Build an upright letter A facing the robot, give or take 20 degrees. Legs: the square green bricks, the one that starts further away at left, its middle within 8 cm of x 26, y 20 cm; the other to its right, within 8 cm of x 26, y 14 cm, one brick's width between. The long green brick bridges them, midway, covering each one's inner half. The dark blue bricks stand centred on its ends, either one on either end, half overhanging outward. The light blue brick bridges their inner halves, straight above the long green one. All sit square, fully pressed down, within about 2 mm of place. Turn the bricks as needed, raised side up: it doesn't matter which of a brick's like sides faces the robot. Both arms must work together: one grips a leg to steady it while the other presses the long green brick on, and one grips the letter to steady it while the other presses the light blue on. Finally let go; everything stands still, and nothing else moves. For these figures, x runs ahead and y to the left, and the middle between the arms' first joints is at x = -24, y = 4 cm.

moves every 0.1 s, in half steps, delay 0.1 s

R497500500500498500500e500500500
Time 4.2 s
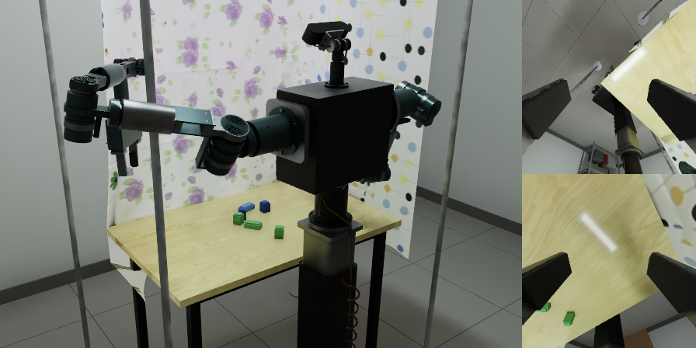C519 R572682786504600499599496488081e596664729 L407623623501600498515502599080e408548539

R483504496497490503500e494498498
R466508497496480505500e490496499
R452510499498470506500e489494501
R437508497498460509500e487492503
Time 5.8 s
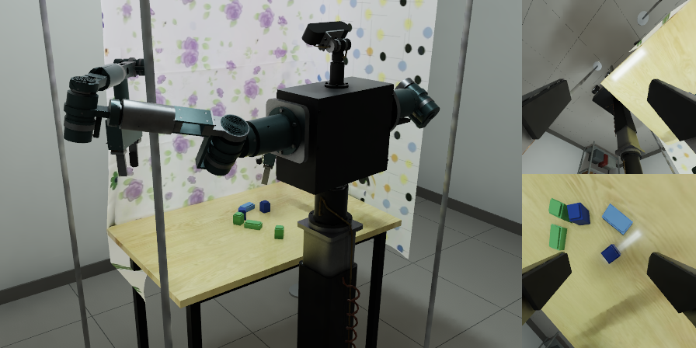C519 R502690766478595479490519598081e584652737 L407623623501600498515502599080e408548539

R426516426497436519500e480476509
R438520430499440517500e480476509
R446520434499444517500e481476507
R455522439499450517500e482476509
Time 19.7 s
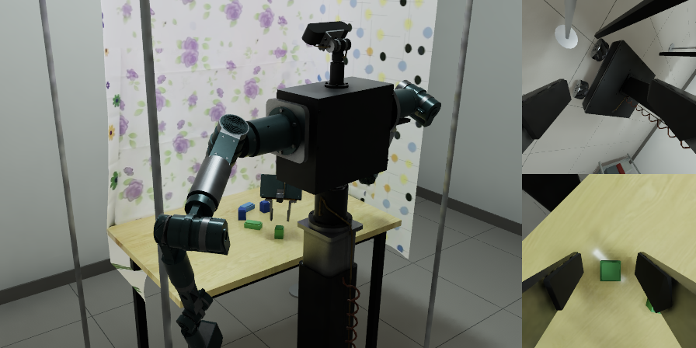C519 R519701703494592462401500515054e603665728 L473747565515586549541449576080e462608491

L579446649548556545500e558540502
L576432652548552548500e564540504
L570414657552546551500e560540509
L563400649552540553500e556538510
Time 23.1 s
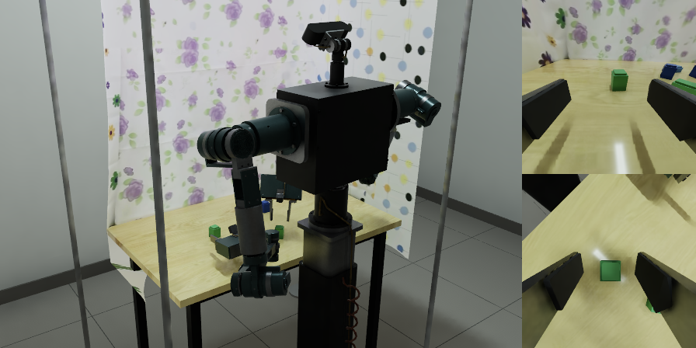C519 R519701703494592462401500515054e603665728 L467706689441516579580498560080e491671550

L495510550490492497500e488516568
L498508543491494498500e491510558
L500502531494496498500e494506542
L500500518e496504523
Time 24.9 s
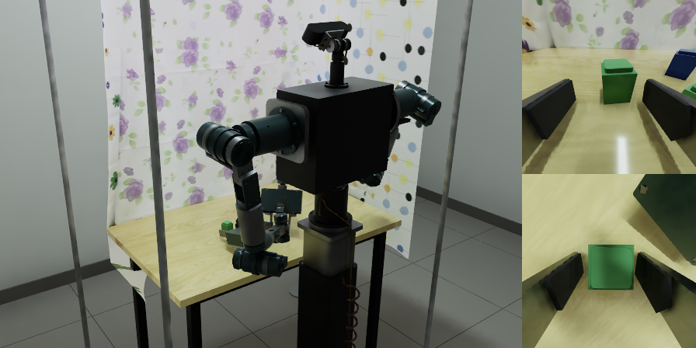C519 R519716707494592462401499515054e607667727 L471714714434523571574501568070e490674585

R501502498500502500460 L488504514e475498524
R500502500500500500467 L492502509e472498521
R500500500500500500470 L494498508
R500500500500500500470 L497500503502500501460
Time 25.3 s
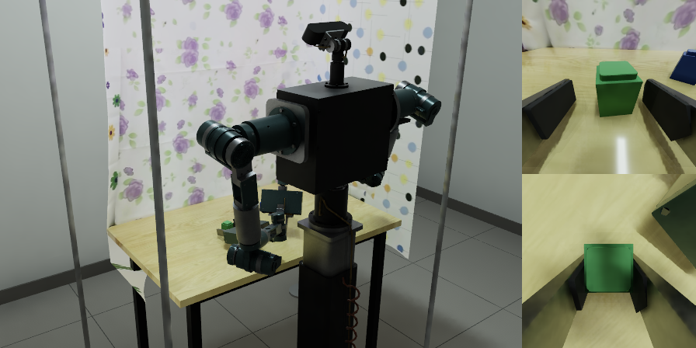C519 R520717706493592462401500516031e608667727 L469715717434523571573500568070e487674589

R500500500500500500470 L499500502500500500460
L500500500500500500460
L500500500500500500466
L500500500500500500470
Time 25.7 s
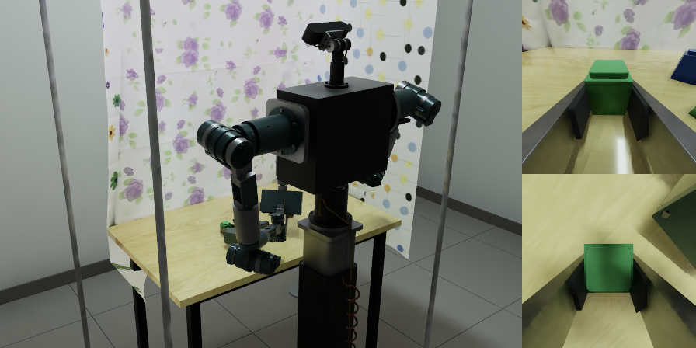C519 R520717706493592462401500516031e608667727 L469715717434523571573500568031e486674589

L500500500500500500470
L500500500500500500470
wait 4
L483494483500502500490
L466490466500504500490
L460494464500504500490
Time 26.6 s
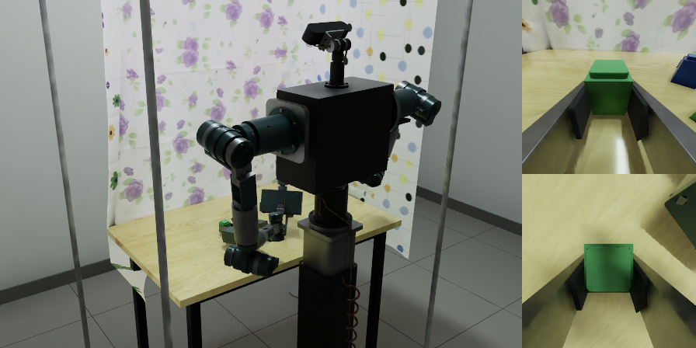C519 R520717706493592462401500516031e608667727 L465713714435522573575500567031e483674585

L463504464499506502490
L473508473e463502469
L483510483e475500487
L492508494
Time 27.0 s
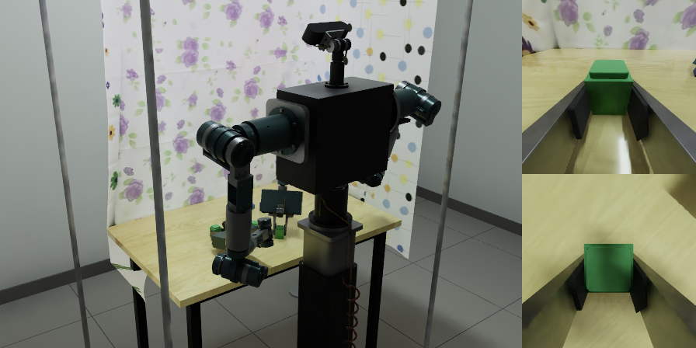C519 R520717706493592462401500516031e608667727 L460715708437523574576501565031e477675577

L497508497
hold
hold
hold
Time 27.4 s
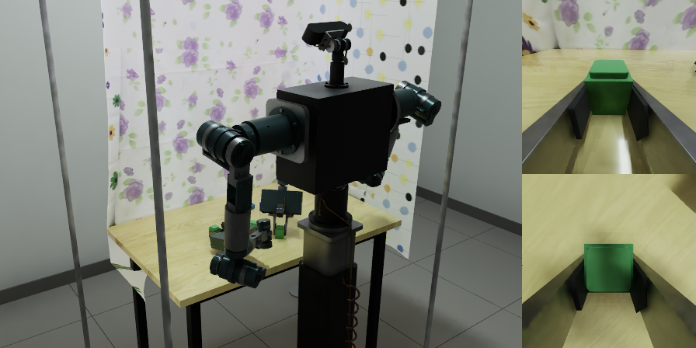C519 R520717706493592462401500516031e607667727 L459715708437522574576501565031e476675577

hold
R500470500
R500440500
R458436510500516500490
R419442519500534500490
R387464523499546502490
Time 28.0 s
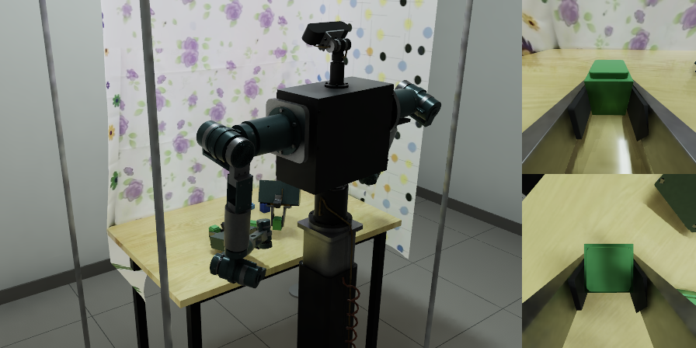C519 R513705709490592463404501529031e600665727 L459715708437522574576501565031e476675577

R366490527499554502490
R363498527500554500490
R365494525500554500490
R384512521499546502490
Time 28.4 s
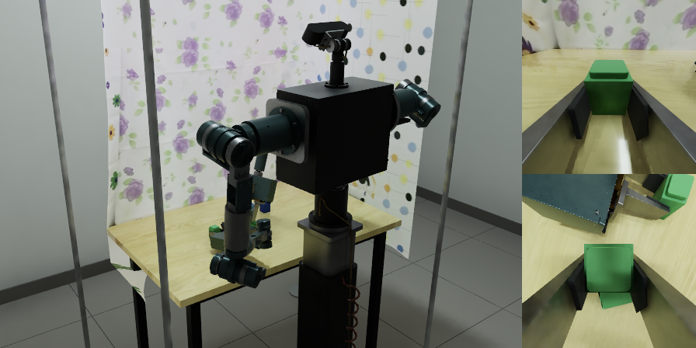C519 R483704716475593472425500566031e585658722 L459715708437522574576501565031e476675577

R410532514499536502490e453464500
R455540504500518500490e481480513
R492544504
R502536501
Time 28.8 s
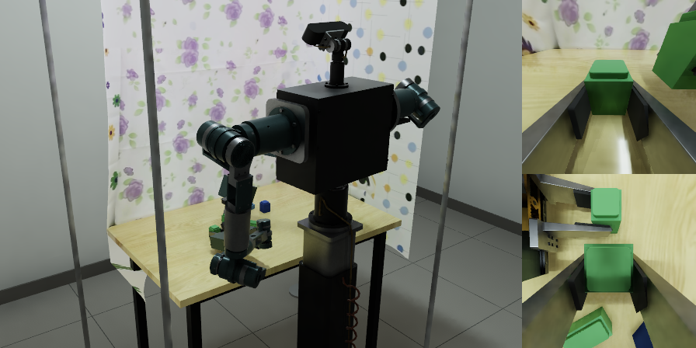C519 R470711718469592476436499577032e577653721 L459715708437522574576501565031e476675577

R501524498
R501514498e504496517
R500510500e505494522
R500506503
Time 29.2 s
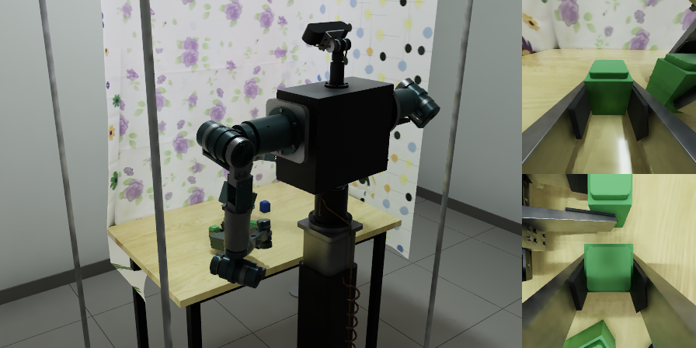C519 R471716718470592476436499577032e577653722 L459715708437522574576501565031e476675577

hold
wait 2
R503500500
hold
hold
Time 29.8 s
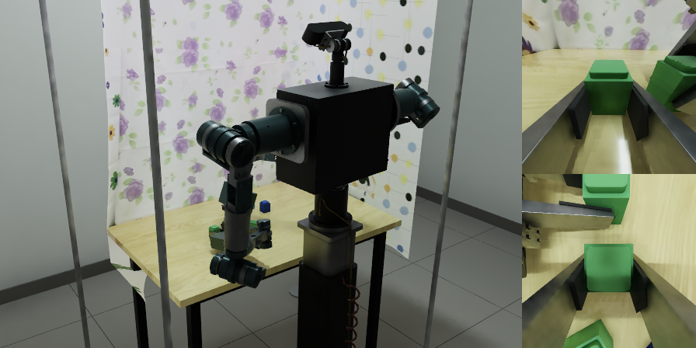C519 R471716718470592476436499577032e578653724 L459715708437522574576501565031e476675577

R500500500
Re506498515
Re506498515
R502500504
hold
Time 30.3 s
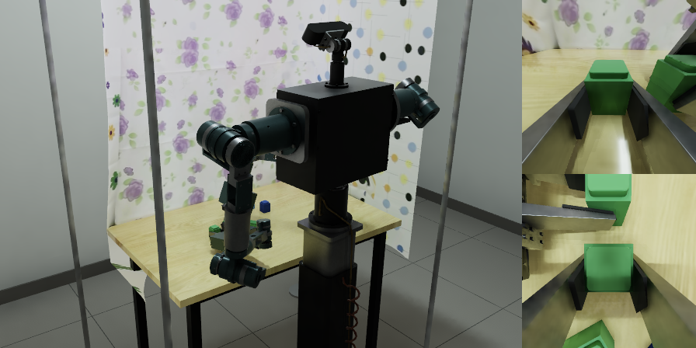C519 R471716718470592476436499577032e578653725 L459715708437522574576501565031e476675577

hold
hold
hold
hold
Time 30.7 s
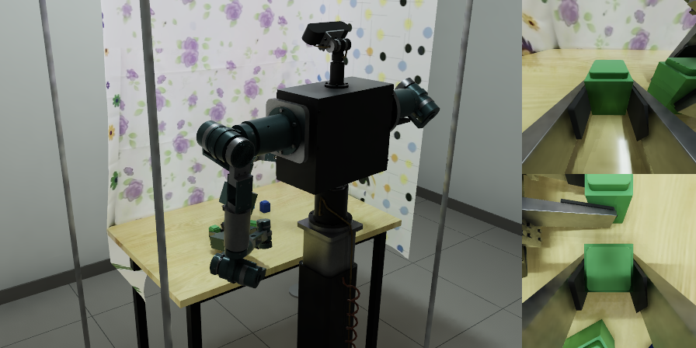C519 R471716718470592476436500577032e578653725 L459715708437522574576501565031e476675577

hold
R500500500500500500524
R497500500500500500524
R500500500500500500515
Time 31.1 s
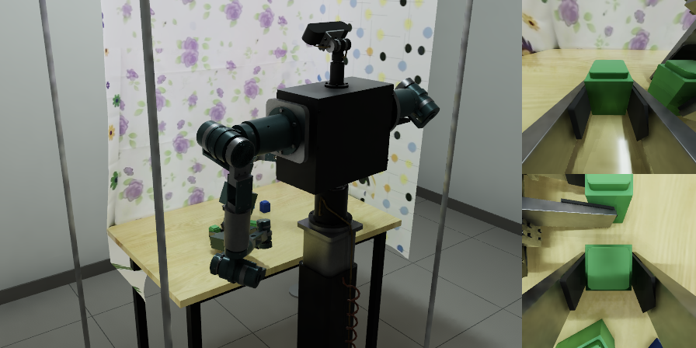C519 R471716718470592476436499577054e578653725 L459715708437522574576501565031e476675577

hold
hold
hold
R500482500
R500462500
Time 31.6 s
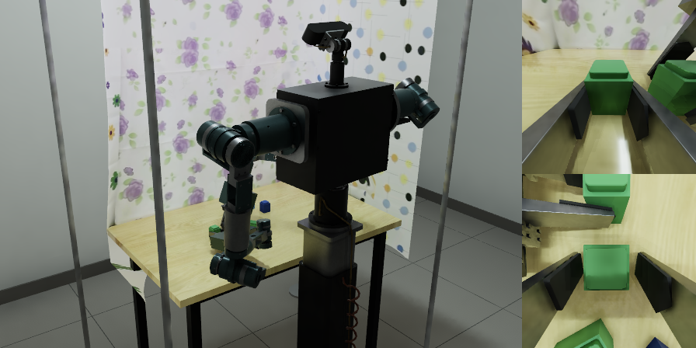C519 R471715718470592476436500577054e578652726 L459715708437522574576501565031e476675577

R499448502
R499442502
R497452500
R497464500e500488526
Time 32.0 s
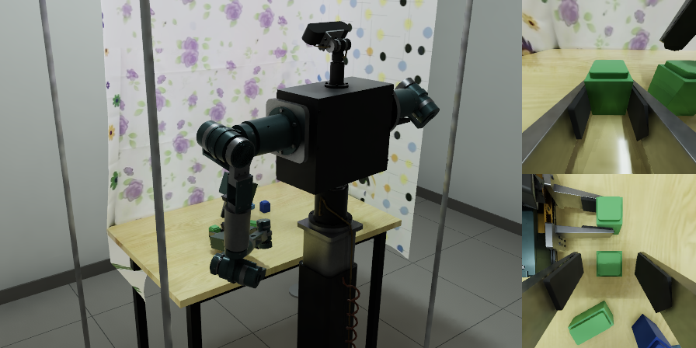C519 R471704718470592476436499577054e577651728 L459715708437522574576501565031e476675577

R499482502e502490523
R501496506
hold
hold
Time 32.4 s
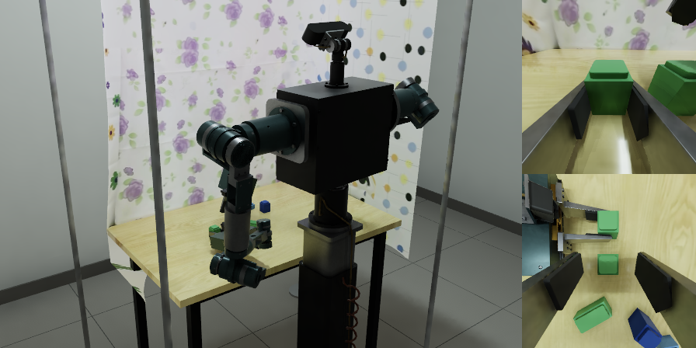C519 R471701718470592475436500577054e577650730 L459715708437522574576501565031e476675577

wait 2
R503502500500504500500e504504498
R506504502501510498500e508510496
R513506506501518496500e514514493
R519508508501526496500e520520491
R525510513503534497500e527526489
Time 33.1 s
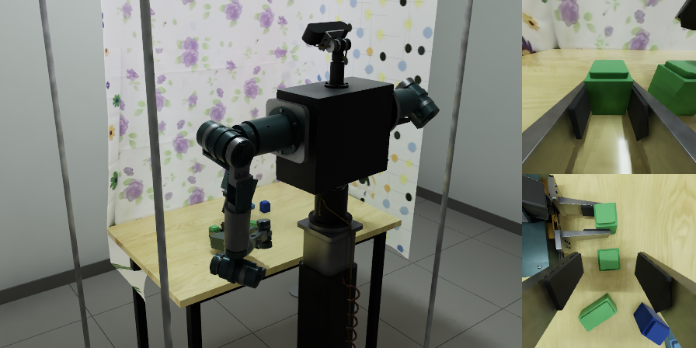C519 R473702719469593481447500585054e580653729 L459715708437522574576501565031e476675577

R530510514503540497500e531528487
R534508515501544496500e534530484
R537506518503548497500e535530483
R537502518503550500500e538530482
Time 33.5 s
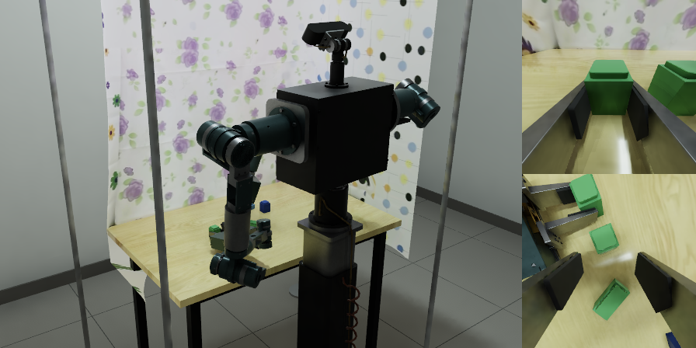C519 R480704723467594494479499598054e587659726 L459715708437522574576501565031e476675577

R540498518500550503500e539530481
R538496516499546504500e539528481
R537496515499544504500e535524483
R534494515501540506500e533520483
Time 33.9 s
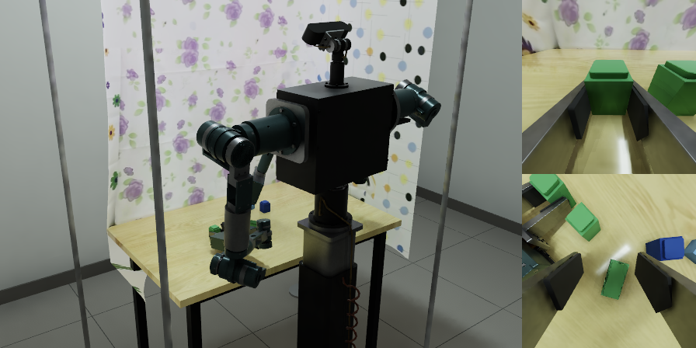C519 R488703727464593507516499599054e594664722 L459715708437522574576501565031e476675577

R528494510501532506500e527516486
R522494508499524504500e519512490
R513498506499514502500e511506493
R504500501e504502498
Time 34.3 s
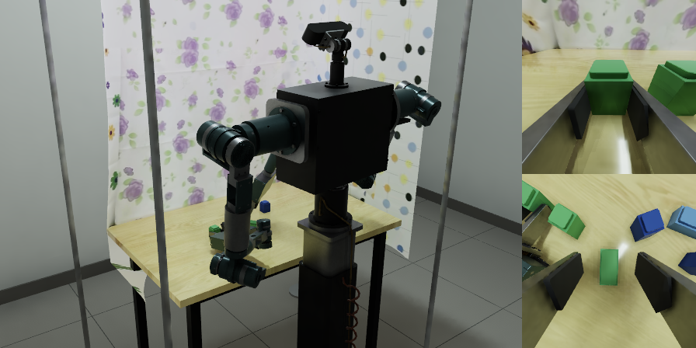C519 R493702729463592513534500594054e599667720 L459715708437522574576501565031e476675577

hold
hold
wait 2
R506530499
R510560498
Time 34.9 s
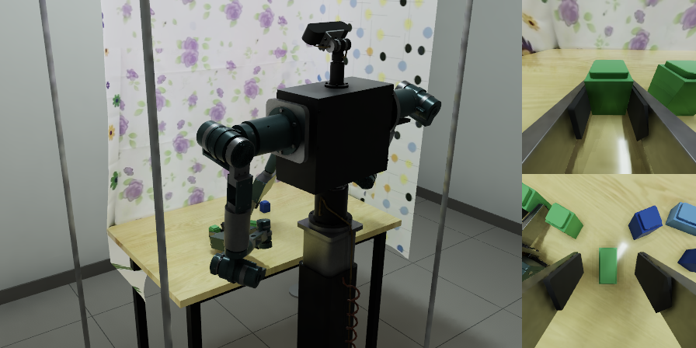C519 R493703729462592514535500594054e600667719 L459715708437522574576501565031e476675577

R510564498
R504556498
R503538500
R503524500
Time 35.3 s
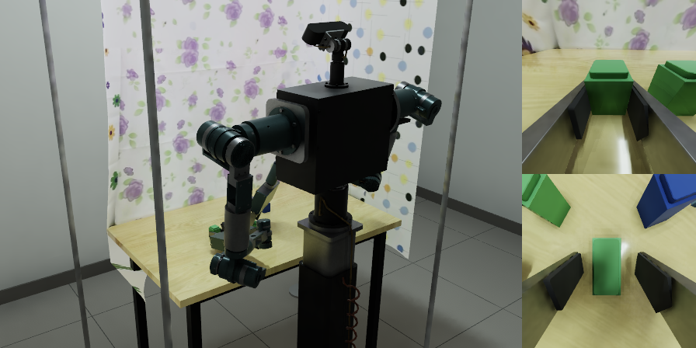C519 R495715729464592513535500594054e604669718 L459715708437522574576501565031e476675577

R501516498
R501510498
R500506500500500500460
R500502500500500500460
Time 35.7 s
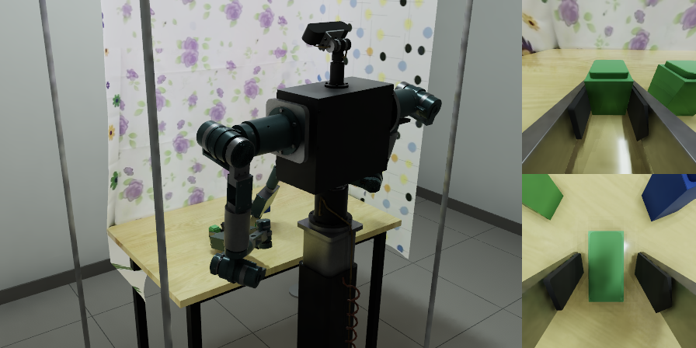C519 R495717729463592514535500594033e605669717 L459715708437522574576501565031e476675577

R500500500500500500467
R500500500500500500470
R500500500500500500470
R500500500500500500470
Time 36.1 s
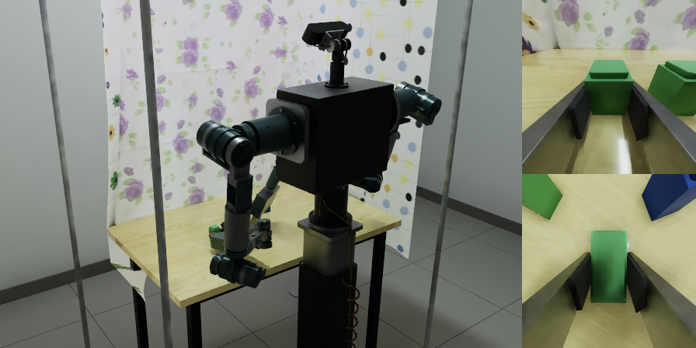C519 R495717729463592514535500594031e604669718 L459715708437522574576501565031e476675577

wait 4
R500470500
R500440500
R476422491502480501490
R455410479502458501490
R436436470502440501490
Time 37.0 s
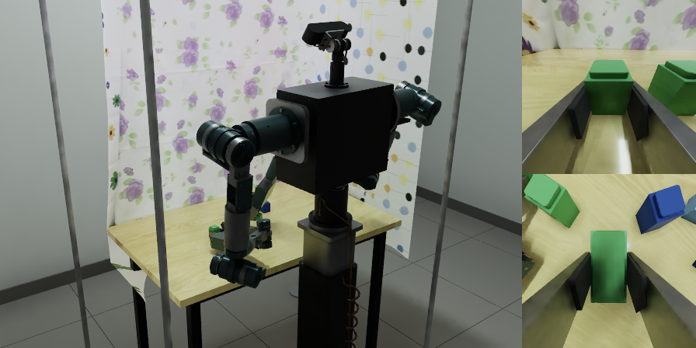C519 R491703727463592509520499598031e598665722 L459715708437522574576501565031e476675577

R421464463500426503490
R423482462500424500490
R421486463500424500490
R426492464500430500490
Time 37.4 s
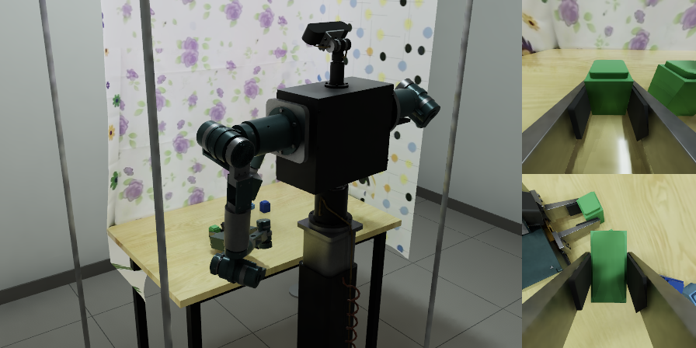C519 R475699718465592486462500592031e584655729 L459715708437522574576501565031e476675577

R433498468501438498490
R460516480500464500490e451450509
R484532492500488500490e487482510
R498534499
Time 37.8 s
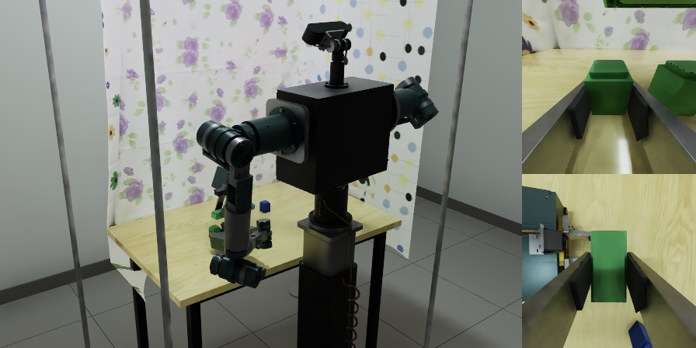C519 R465702713470592475436500577031e572645730 L459715708437522574576501565031e476675577

R500524500
R500514500
R502508501
R500504500
